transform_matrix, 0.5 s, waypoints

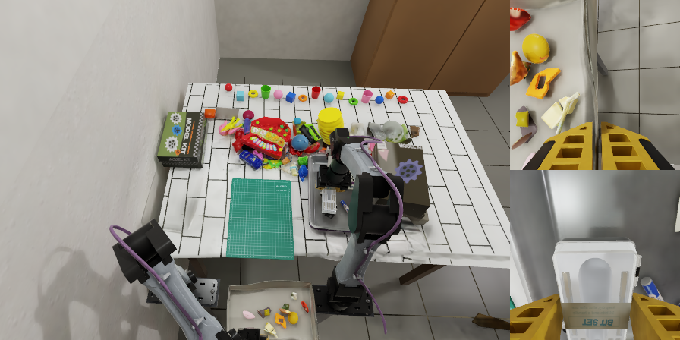R 351 -222 66, 5 1 -100, -7 -100 -2, 46. L -134 -18 80, 23 -51 -83, -97 -7 -23, 2. Camera -177 14 946, 55 2 -83, 6 -100 1
right matrix: 0.996 -0.072 0.047 0.351 -0.073 -0.997 0.012 -0.222 0.046 -0.015 -0.999 0.066; gripper: 0.046
left matrix: -0.060 -0.971 0.231 -0.134 -0.859 -0.067 -0.507 -0.018 0.508 -0.229 -0.830 0.080; gripper: 0.002

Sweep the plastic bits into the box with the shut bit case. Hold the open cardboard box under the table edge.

right matrix: 0.994 -0.099 0.047 0.355 -0.100 -0.995 0.010 -0.221 0.046 -0.014 -0.999 0.017; gripper: 0.000
left matrix: -0.047 -0.957 0.287 -0.044 -0.867 -0.104 -0.487 -0.016 0.496 -0.272 -0.825 0.082; gripper: 0.001
